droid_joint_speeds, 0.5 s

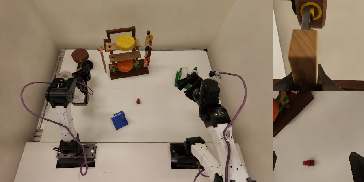R joints 8 42 51 -33 4 43, 266 -256 279, 90 6 -43, -23 -77 -59, 82. L joints 0 124 42 81 -14 -90, 509 308 117, 97 23 -2, 2 0 100, 15. Camera -166 -8 964, 50 -1 -86, 0 -100 1

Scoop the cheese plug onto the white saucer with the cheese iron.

[0.00, 0.00, 0.00, 0.00, 0.00, 0.00, 0.00, 0.00, -0.03, -0.03, -0.02, 0.00, -0.01, 1.00]
